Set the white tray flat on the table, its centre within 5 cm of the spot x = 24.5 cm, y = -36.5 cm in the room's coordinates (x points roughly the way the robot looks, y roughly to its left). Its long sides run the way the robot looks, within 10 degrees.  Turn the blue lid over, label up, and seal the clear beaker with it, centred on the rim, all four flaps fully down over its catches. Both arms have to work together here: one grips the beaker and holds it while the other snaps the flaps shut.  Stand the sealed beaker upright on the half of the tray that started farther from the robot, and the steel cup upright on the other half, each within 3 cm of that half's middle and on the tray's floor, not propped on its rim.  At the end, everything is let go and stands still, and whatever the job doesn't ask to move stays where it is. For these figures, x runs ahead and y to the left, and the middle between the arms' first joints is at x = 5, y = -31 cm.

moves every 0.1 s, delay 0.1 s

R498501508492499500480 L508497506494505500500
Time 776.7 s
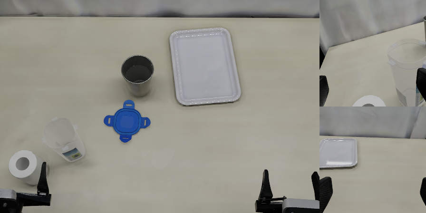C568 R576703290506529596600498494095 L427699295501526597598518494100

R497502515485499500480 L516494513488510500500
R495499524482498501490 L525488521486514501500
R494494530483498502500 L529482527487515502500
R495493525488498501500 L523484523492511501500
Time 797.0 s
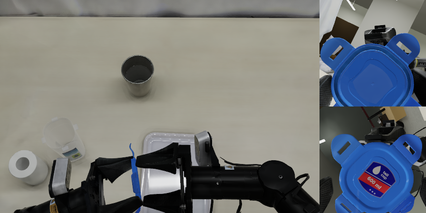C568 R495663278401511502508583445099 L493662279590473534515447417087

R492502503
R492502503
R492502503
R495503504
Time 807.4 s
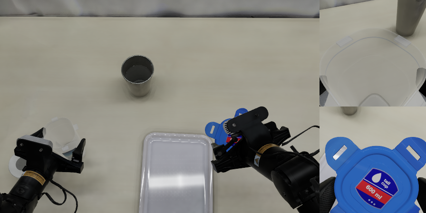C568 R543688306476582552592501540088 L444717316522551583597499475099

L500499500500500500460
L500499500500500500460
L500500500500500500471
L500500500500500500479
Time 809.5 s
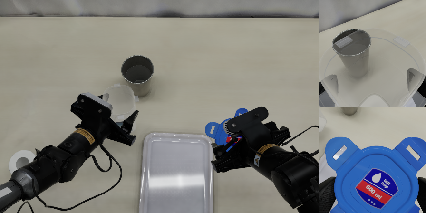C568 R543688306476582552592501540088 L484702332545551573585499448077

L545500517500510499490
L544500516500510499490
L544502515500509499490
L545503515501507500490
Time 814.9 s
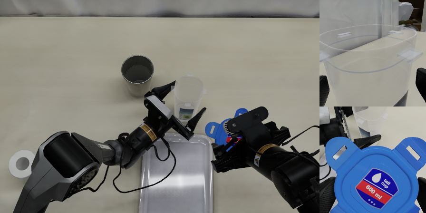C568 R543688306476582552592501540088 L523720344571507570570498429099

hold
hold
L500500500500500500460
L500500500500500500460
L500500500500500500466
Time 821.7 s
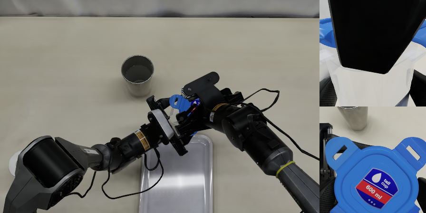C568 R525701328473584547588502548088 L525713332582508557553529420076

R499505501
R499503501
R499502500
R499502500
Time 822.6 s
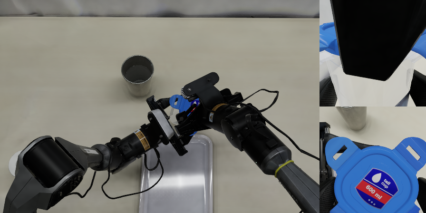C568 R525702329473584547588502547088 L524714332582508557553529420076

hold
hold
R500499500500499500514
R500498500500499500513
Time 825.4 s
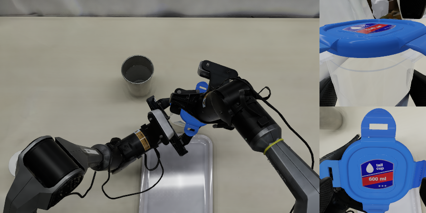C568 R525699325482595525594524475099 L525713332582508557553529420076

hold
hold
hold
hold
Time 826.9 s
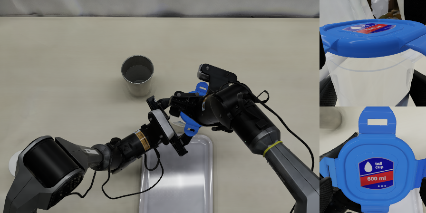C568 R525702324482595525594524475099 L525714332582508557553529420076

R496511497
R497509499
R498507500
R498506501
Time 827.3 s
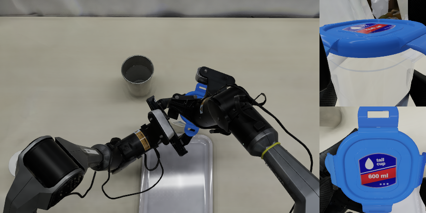C568 R524703323482595525594525474099 L525714332582508557553529420076

R499507501
R499506501
R499506501
R500504501
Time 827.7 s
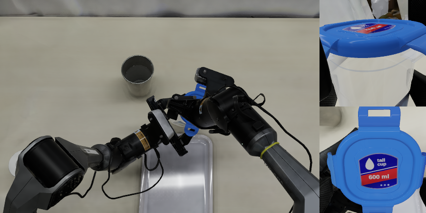C568 R523704324482595524594524475099 L525713332582508557553529420076

R500502501
hold
hold
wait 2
R501500500500500499461
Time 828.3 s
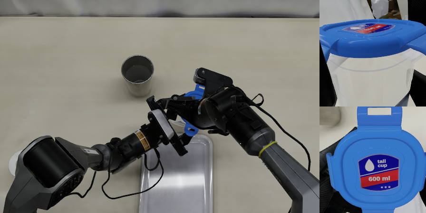C568 R523705324482595524594524475099 L525713332582508557553529420076

R501500500500500499461
R501499500500500500474
R500499500500500500474
R500499500500500500474
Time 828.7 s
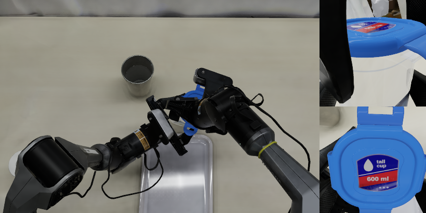C568 R523705324483595524594523475087 L524713332582508557553529421076

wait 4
R500498500500500500514
R500497500500500500514
R503487500500500500511
R506477500
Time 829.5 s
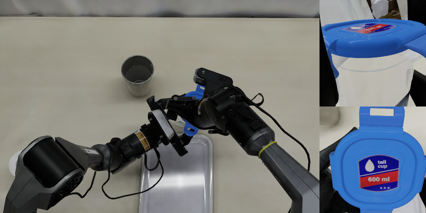C568 R523703323483596524594523475099 L525713331582508557553529420076

R511479504
R515484509
R512491507505479495500
R505494503510458490500
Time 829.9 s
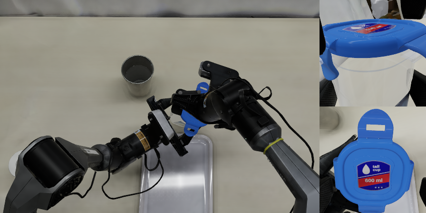C568 R528700326485596524596520480099 L525713331582508557553529420076

R500496500513442485500
R499496499514436484500
R499496499514435484500
R499496499514434483500
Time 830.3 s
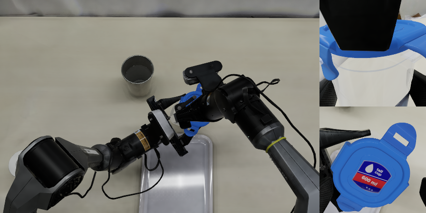C568 R528699326485596525588502548099 L525713331582508557553529420076

R499496499514435483500
R499496499514435484500
R501497500513455497500
R504497502511474510500
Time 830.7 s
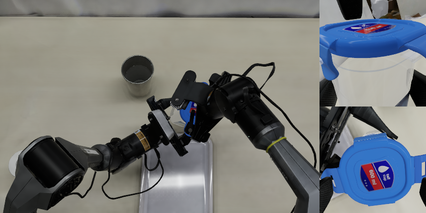C568 R529700326483595525534482592099 L525713331582508557553529420076

R501501503507491513500
R497503504504497509500
R496505503502500505500
R496506503502500504500
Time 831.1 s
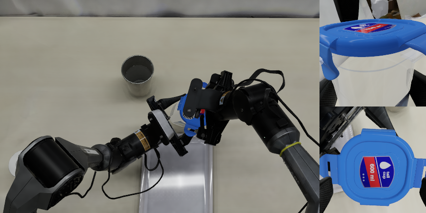C568 R530701327471592528528480594099 L525713332582508557553529420076

R497508502
R499509502
R501509502
R502510502 L501498499
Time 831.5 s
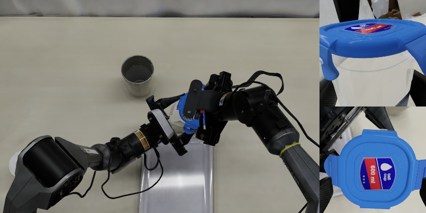C568 R530703328470591530528479594099 L524714332581509557553529420076

R502510501
R501508501
R500505500
R499503500
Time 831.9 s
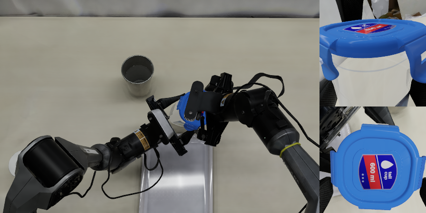C568 R530704328470591529528479594099 L524714332582508557553529420076

R499503500
R499502500
R499502500
hold
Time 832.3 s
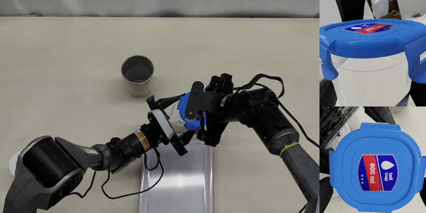C568 R530705328469591529529480594099 L525713332582507557553529420076

hold
hold
hold
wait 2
R500500500500500500461
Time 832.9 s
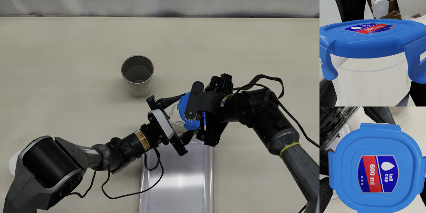C568 R530705328469590529529480593099 L525713332582507557553529420076

R500500500500500500461
R500500500499500499473
R499500499499500499474
R500500499499500500474
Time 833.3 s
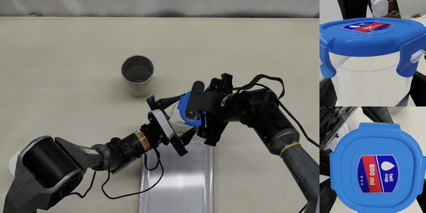C568 R530705328469590529530480593087 L525713331582508557553529420076

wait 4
L500501500500500501524
L500501500500500501524
L500501500500500501518
R499497503 L499503500
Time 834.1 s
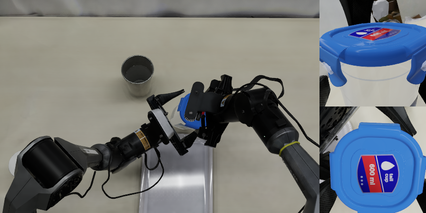C568 R531706327470591527529482594087 L525712332582507557553529420098

R499496503 L499504500
R499497503 L499504500
R499497503 L499504500
R499497503 L488498492498499503500
R499497502 L477493483496498505500
R499497501 L469489477495497506500
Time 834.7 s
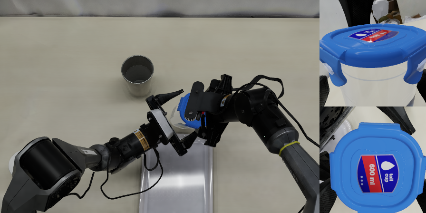C568 R530706328470591528529481594087 L522710329582509557553529420098

R500498501 L463490479493496507500
L459492484492494507500
L462495488492494506500
L460499496489490503500
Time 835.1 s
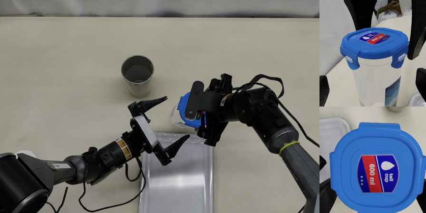C568 R530706328470591528529481594087 L511705323578518560554530421098

L457503503486487502500
L465505505488488501500
R494499486496504497490 L464506507486487500500
R488499472491508495490 L461507509485485500500
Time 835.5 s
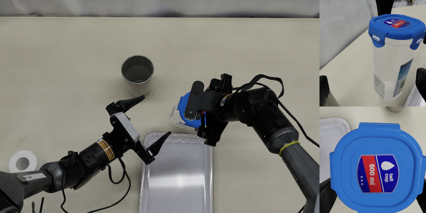C568 R529705327470591528532482593087 L498704325569528567564521426098

R490500473491507495490 L470506506488488500500
R492502469488508494490 L471508507487487500500
R491502465487510493490 L470509509486485499500
R494502472490508494490 L477508507488488499500
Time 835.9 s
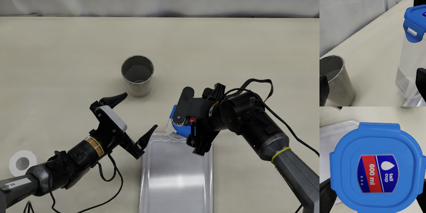C568 R525705318476595520539490592087 L490705328560536571572514432098

R495503473490508493490 L474509512487487499500
R495504475490507493490 L473508516487486499500
R498504481491506494490 L479506513490488498500
R500508486493504495490 L480505513491489498500
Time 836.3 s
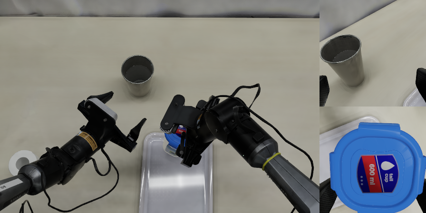C568 R521704311481597513547497588087 L482707333550545574581507442098

R502511492495501495490 L482505512492491498500
R502512494496500495490 L483504511492491498500
R503511494497500495490 L486503510494492499500
R504510495497500495490 L489503508495494499500
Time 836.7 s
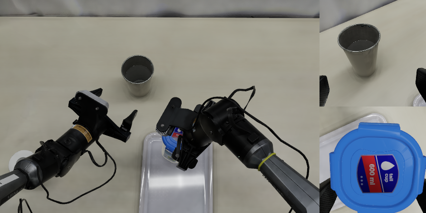C568 R520705309482598511548499588087 L477709336543551575586502449098

R504510495497499495490 L490502507496495499500
R505510495497499496490 L493502505497496499500
R505512495497499495490 L496502503498498499500
R505514494496499495490 L498501501
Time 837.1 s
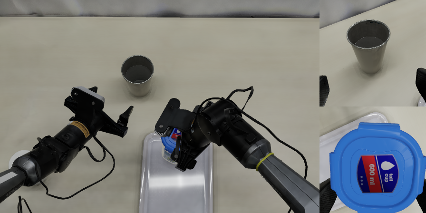C568 R520706309483598511548499588087 L475709338540553575588500453098

R504517494496499495490
R505516494496500495490
R504513495497500495490
R504510496497500496490
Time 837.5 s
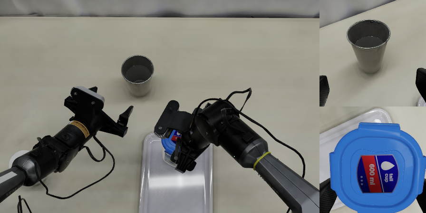C568 R520708308485598508548500588087 L475709338540553575588499453098

R504509497498499496490
R504508497498499497490
R504508497498499497490
R504507498498499497490
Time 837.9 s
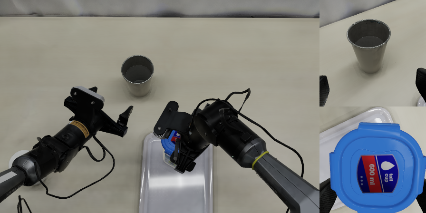C568 R520709308486599508548500588087 L475709338540553575588499453098

R503505498
R502502498
R502501498
R502501499
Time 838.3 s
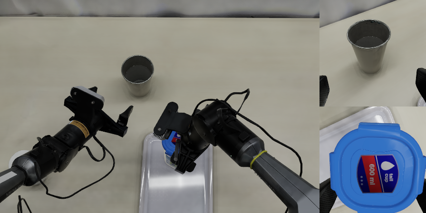C568 R521710308487599507548500588087 L475709338540553575588499453098

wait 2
R501501499500500499514 L506508512
R501501499500500500513 L511516524501499500500
R501501500500500500510 L510514522
R501488498504500504500 L511513525
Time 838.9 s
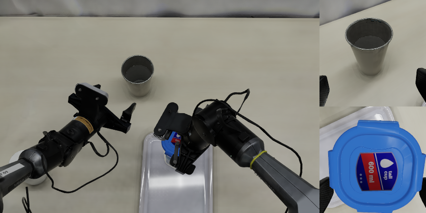C568 R521710308488599507547500588098 L477713343540554574588499453098

R502476497509500508500 L513514529
R502477497509500508500 L511510524
R499471495510502510500 L510511523503500498500
R498466491510504512500 L511512523503500498500
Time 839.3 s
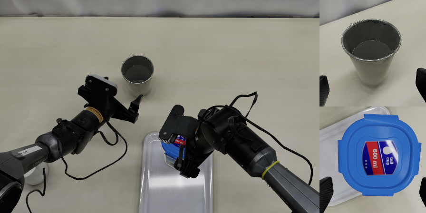C568 R523703305481597515548496588098 L481719351540553575588499453098

R495462485510508515500 L511513524504500498500
R494464482508510516500 L510512520504500498500
R493473485506509513500 L507508515503500499500
R493480486505509513500 L507507514503500499500
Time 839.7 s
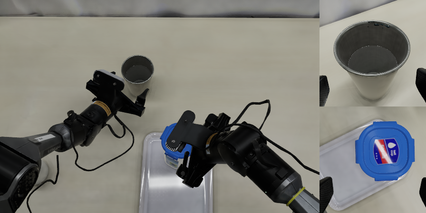C568 R522694300472593524555495583098 L484723356541552575588499453098

R492484487505509513500 L507507514503500499500
R493485489506509512500 L506507514503500498500
R494488494505506509500 L504504510503500499500
R495489497504505508500 L504503508503500499500
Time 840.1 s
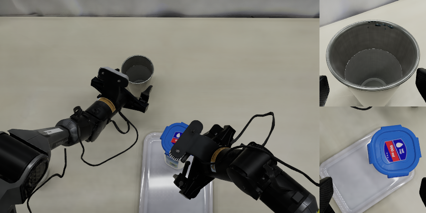C568 R521691295466589530563498578098 L486726360541550576588499453098

R495491497504504508500 L504502507
R495491496504505508500 L504503508
R495490495505505508500 L503503508
R495490496505505508500 L503503508503499499500
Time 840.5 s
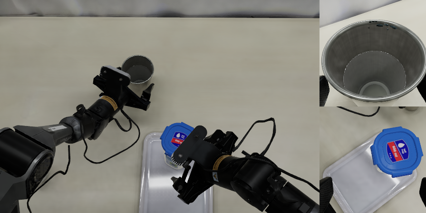C568 R520690293463586535567499574098 L487728362541550576588499453099

R495490496504504508500 L503503508503499499500
R496491499503503507500 L502501506
R496493500503501505500 L502499503
R497493501503501504500 L501497502
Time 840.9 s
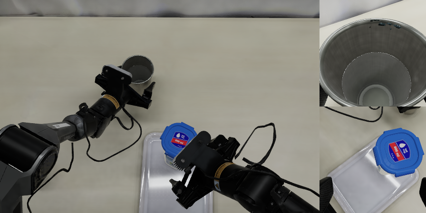C568 R520690292461584537569500572098 L488729364541549577589499454099

R497494501502500503500 L501497502
R497494502502500503500 L501498501
R497494502502500503500 L501498501
R497494501502500503500
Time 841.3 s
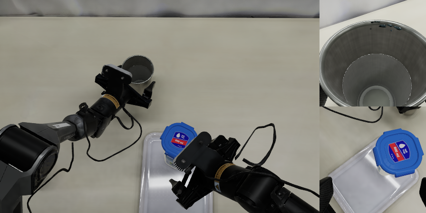C568 R519689292460583539569500572098 L488729364541548578589499454099

R498496501
R498498500
hold
hold
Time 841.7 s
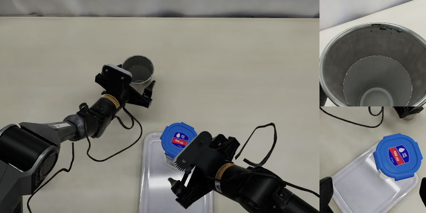C568 R519688292459582539569500572098 L488728364541547578589499454099

hold
hold
L500500500500501500460
L500500500500500500460
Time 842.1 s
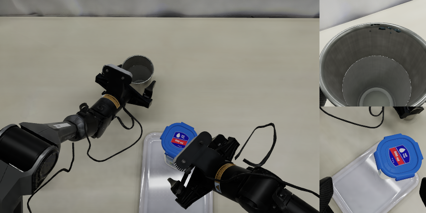C568 R519688292459582539569500572098 L488728364541547578589499454084

L500500500500500500471
L499500500500500500480
L500500500500500500480
L500500500500500500480
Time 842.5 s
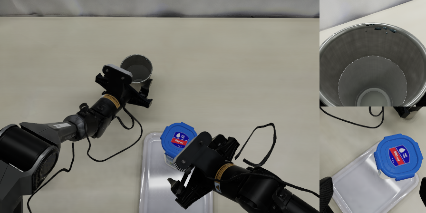C568 R519688292459582539569500572098 L488728364541547578589499454076

L501482489500501500490
L503463477
L502463465500504500490
L501469461501506500490
L498480458500507500490
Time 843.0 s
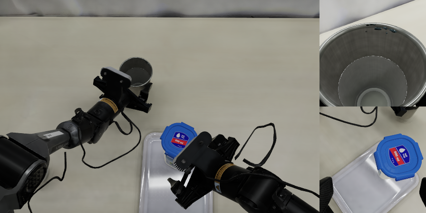C568 R519688292459582539569500572098 L488720355543548577587499451076

L499488470500505500490
L500487470501505499490
L500485466501506498490
L499483460502507498490
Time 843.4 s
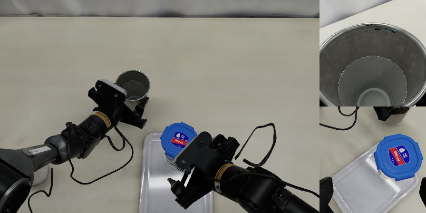C568 R519688292459582539569500572098 L486718344547550573584499446076

L501485471502505498490
L502485471503505498490
L503485467502506498490
L503484459502507498490
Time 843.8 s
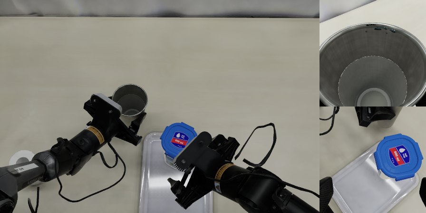C568 R519688292459582539569500572098 L486715333551550570581499441076

L503487471502505498490
L504490470502506499490
L506490466502507499490
L507490459502508499490
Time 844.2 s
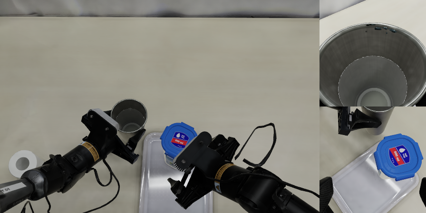C568 R519688292459582539569500572098 L487712319558549565575499434076

L505492471502506499490
L506494471501506499490
L509495467501507499490
L512496460501508499490
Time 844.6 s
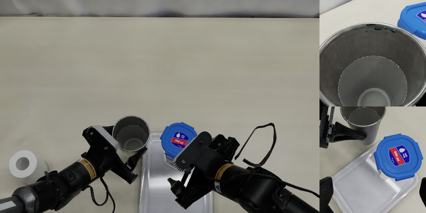C568 R519688292459582539569500572098 L489711310563548561570499429076

L508498471501506499490
L510499473501506499490
L513499470501508499490
L517498464501509498490
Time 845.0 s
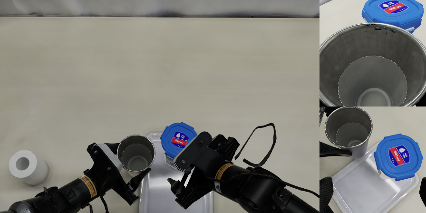C568 R519688292459582539569500572098 L492713298568550555563499423076

L512497474501506498490
L516499477502507498490
L522501476502509498490
L528504471502511498490
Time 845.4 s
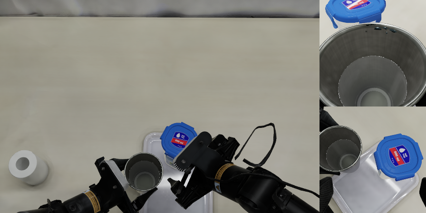C568 R519688292459582539569500572098 L497713288573549548555499417076

L520504480501508499490
L525505489501508498490
L532507494501509498490
L538507494501511497490
